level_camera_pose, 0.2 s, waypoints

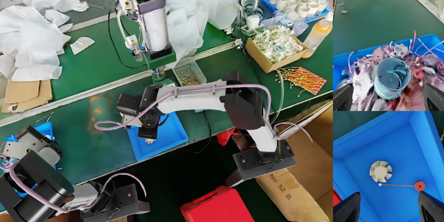R -143 715 290, -22 97 4, 8 -2 100, 59. L -620 696 180, -89 46 -6, -6 1 100, 71. Camera 809, -9 89 46, 100 10 0
R464679323478597504508498600059 L345674295411546494494501600071

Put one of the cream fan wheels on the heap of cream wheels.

R464682321485599501502499600058 L345674295411546494494501600072
